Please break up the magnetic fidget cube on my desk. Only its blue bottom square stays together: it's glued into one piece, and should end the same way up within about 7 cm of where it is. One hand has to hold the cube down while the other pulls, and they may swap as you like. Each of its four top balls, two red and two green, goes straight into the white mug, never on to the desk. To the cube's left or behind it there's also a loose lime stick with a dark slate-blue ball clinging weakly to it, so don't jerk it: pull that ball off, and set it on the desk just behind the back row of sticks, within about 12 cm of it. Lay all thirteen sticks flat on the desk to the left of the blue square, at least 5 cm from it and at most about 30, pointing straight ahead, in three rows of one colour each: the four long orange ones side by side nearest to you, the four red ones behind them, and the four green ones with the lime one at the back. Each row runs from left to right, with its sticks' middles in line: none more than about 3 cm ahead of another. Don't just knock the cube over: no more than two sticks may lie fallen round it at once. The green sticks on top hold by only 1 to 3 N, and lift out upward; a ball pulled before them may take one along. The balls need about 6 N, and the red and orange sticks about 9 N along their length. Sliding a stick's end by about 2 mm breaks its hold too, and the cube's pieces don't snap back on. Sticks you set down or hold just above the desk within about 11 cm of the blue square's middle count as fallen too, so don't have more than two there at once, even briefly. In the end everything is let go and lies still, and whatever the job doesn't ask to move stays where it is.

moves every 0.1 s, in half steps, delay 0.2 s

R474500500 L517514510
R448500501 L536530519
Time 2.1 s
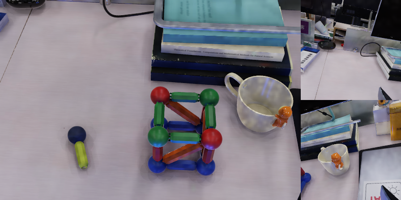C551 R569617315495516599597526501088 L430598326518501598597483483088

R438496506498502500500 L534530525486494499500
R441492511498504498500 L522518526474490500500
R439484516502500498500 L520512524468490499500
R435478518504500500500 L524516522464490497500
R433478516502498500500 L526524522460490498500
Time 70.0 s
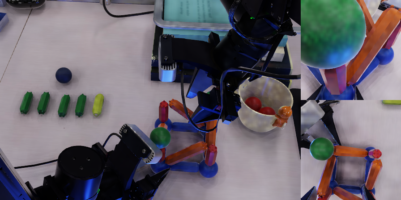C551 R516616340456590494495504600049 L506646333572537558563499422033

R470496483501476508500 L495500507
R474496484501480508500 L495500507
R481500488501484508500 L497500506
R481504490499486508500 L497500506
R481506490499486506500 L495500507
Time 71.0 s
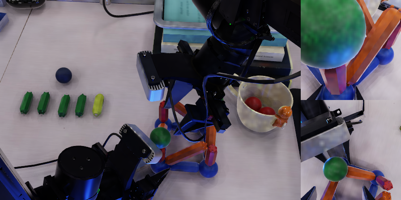C551 R510618337455588486473501596049 L506646333572537558563499422033

R493496495 L495500507
R494494497 L497500506
R494496499 L497500506
R496498498 L495500507
L495500507
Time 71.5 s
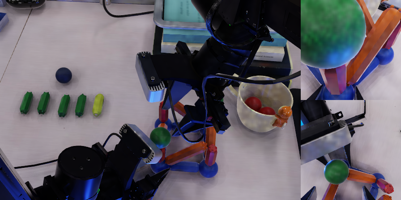C551 R509618336453587485472501596049 L506646333572537558563499422033

L497500506
L497500506
R493516493 L495500507
R489532485 L495500507
R485538485 L497500506
R481534494 L497500506
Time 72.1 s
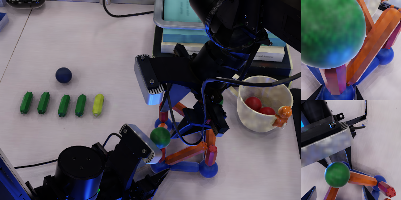C551 R508621334453587484471502596049 L506646333572537558563499422033

R486524499 L495500507
R490518499 L495500507
R496510500500504498460 L497500506
R498504500500504498460 L497500506
R500502502500502498466 L495500507
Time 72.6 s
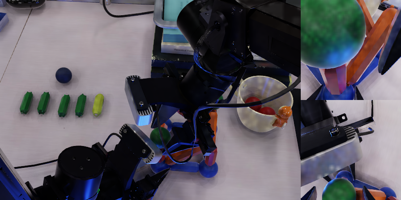C551 R505627333452587485471501596035 L506646333572537558563499422033

R502502502500502498468 L497500506
R502502500500500498468 L497500506
R502504500500500498468 L495500507
R502488500 L495500507
R502474500 L497500506
R502456500 L497500506
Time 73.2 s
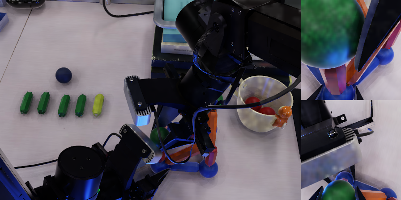C551 R505627333453587485472501596033 L506646333572537558563499422033

R498440496 L497500506
R516450503496514500490 L496500504
R542470516495526492490 L496500504
R559486531495536486490 L496500504
R568494538497538484490 L496500504
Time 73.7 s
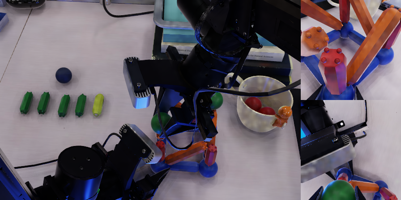C551 R506618334454588487476501597033 L506646334572537559563499423033

R570498538497540484490 L496500504
R568498538497540484490 L496500504
R568498538497540484490 L496500504
R568498538497540484490 L496500504
R568504538497540484490 L496500504
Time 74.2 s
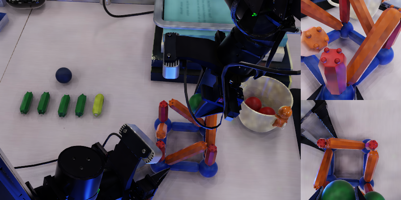C551 R521617343462592498507506600033 L506646334572537559563499423033

R568508538495540484490 L496500504
R568510538495540484490 L496500504
R570508536495540484490 L496500504
R568510536495538484490 L496500504
R563510532495536484490 L496500504
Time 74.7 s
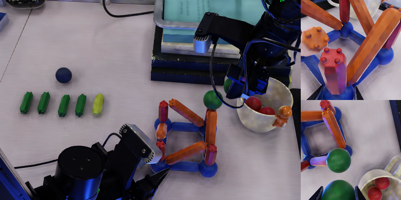C551 R538617353474596506541505591033 L506646334572537559563499423033

R546508522497526488490 L496500504
R538508517497520490490 L496500504
R534506517497518492490 L496500504
R534508515497518490490 L496500504
R529508511497516492490 L496500504
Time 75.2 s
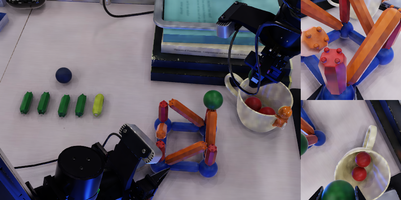C551 R548618359483598508559503581033 L506646334572537559563499423033

R525506510497514494490 L496500504
R519504506500508496490 L496500504
R514508505499508494490 L496500504
R513512505499508494490 L496500504
R515516507499508494490 L496500504
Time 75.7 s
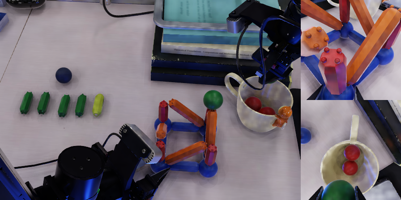C551 R552619360487599509566502575033 L506646334572537559563499423033

R515518507500508496490 L496500504
R513514507500506496490 L496500504
R509508505 L496500504
R506506503 L496500504
R506504503 L496500504
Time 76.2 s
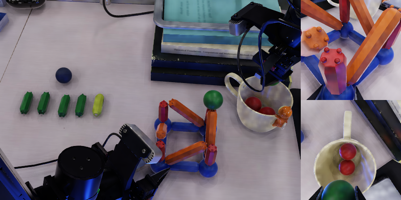C551 R553621361489599509569501572033 L506646334572537559563499423033

R506504503 L496500504
R506504501 L496500504
R504502502 L496500504
L496500504
L496500504
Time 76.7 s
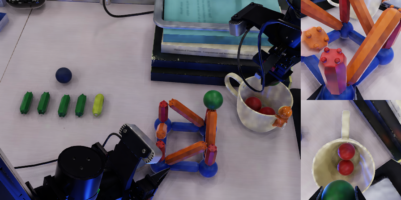C551 R554622361490599509569500572033 L506646334572537559563499423033

L496500504
L496500504
L496500504
R500526502 L496500504
R500554502 L496500504
R500566504 L496500504
R499560508 L496500504
R499544508 L496500504
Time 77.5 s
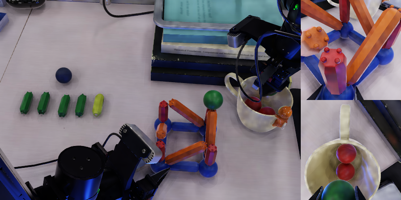C551 R554630361491599507569501572033 L506646334572537559563499423033

R499532506 L496500504
R498514504502500502514 L496500504
R498504502500500500511 L496500504
R498500500500500500509 L496500504
L496500504
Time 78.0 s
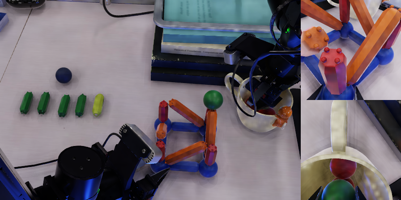C551 R554638362491599509570500572043 L506646334572537559563499423033

L496500504
L496500504
R498468498 L496500504
R500436498 L496500504
R491420493502514502506 L496500504
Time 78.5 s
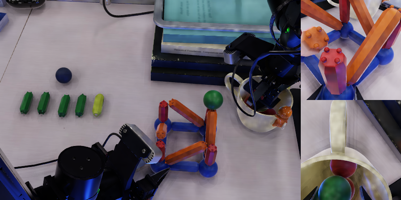C551 R554637362491599508570500572043 L506646334572537559563499423033

R482422484502526504506 L496500504
R466436477505532506500 L496500504
R457448474505532506500 L496500504
R451464472504530504500 L496500504
R449474471504532504500 L496500504
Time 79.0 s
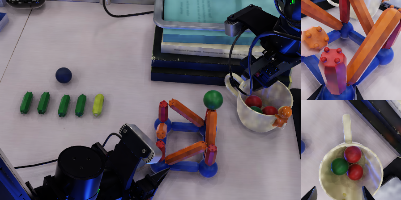C551 R549622360490599513579500561048 L506646334572537559563499423033

R447480471504532504500 L496500504
R452480478506528503500 L496500504
R466486485506522503500 L496500504
R475490490506518501500 L496500504
R477490492504516502500 L496500504
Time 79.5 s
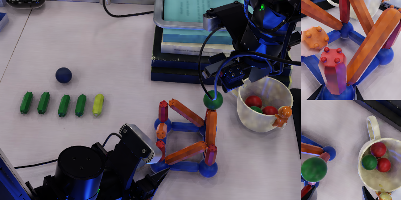C551 R537617353492598517590500543048 L506646334572537559563499423033

R477490492504514502500 L496500504
R481492492504512502500 L496500504
R487492495504510502500 L496500504
R490492497504508502500 L496500504
R492498501504506502500 L496500504
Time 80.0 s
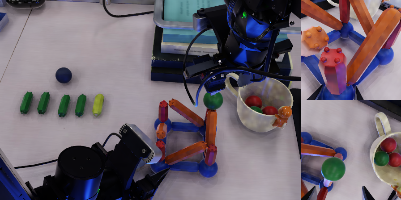C551 R531616350493598520594500533048 L506646334572537559563499423033

R492504501504506500500 L496500504
R492508503504506500500 L496500504
R492504503504504500500 L496500504
R496498504 L496500504
R500496504 L496500504
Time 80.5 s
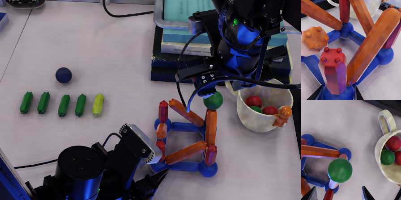C551 R529617350494598521596500529048 L506646334572537559563499423033

R502496502 L496500504
R502496502 L496500504
R500496504 L496500504
R500496504 L496500504
L496500504
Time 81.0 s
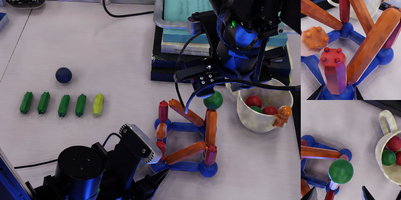C551 R529617350494597522596500528048 L506646334572537559563499423033

L496500504
L496500504
L496500504
L496500504
R498516504 L496500504
R497534508 L496500504
R495542511 L496500504
R495542511 L496500504
R497536508 L496500504
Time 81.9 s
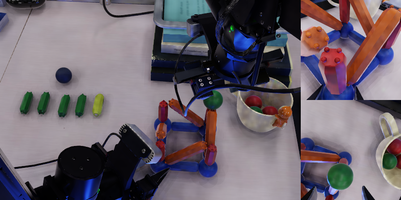C551 R528621351493597523596500528048 L506646334572537559564499423033

R499530506 L496500504
R498520504498502500460 L496500504
R500514500498502500460 L496500504
R502512498496500500466 L496500504
R500512498496500500468 L496500504
